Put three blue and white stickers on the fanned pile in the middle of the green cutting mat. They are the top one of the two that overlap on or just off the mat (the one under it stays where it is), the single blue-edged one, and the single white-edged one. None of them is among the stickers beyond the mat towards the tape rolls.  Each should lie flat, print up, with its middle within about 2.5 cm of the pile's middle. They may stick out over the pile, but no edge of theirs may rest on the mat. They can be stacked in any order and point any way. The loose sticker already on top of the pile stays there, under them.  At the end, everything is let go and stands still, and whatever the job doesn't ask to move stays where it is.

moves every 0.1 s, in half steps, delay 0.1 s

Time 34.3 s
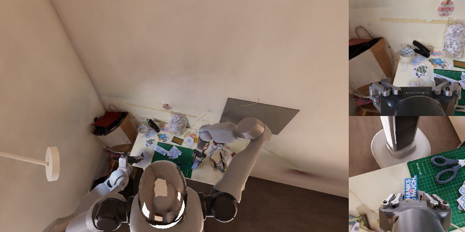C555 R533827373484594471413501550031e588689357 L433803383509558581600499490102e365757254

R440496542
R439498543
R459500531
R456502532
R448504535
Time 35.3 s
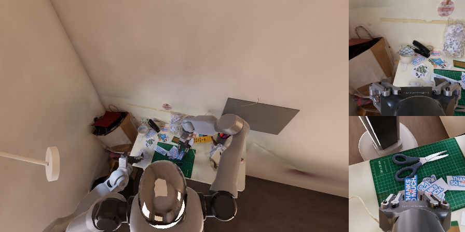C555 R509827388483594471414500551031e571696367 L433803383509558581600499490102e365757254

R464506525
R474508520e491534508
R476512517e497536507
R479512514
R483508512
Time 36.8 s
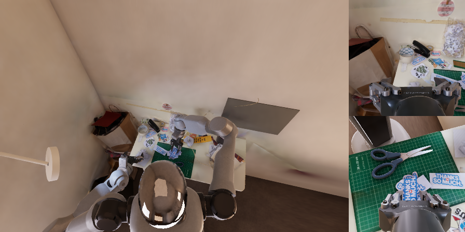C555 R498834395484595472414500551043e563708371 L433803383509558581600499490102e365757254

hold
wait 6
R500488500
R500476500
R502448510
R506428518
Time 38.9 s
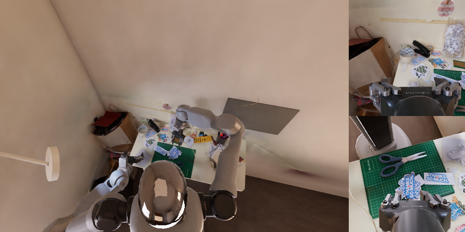C555 R501814400484594472414500551043e568699368 L433803383509558581600499490102e365757254

hold
hold
hold
hold
hold
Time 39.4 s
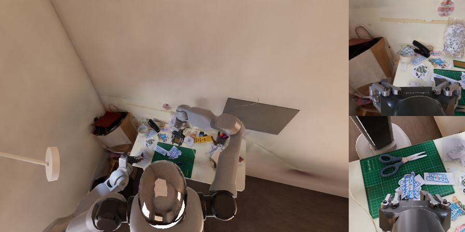C555 R501814400484594472414500551043e568699368 L433803383509558581600499490102e365757254

hold
hold
hold
hold
hold
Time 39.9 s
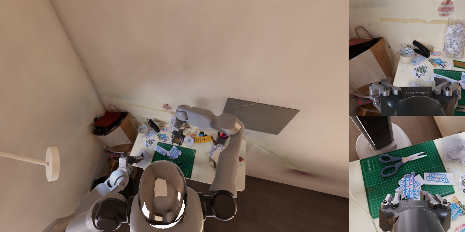C555 R501814400484594472414500551043e568699368 L433803383509558581600499490102e365757254

done
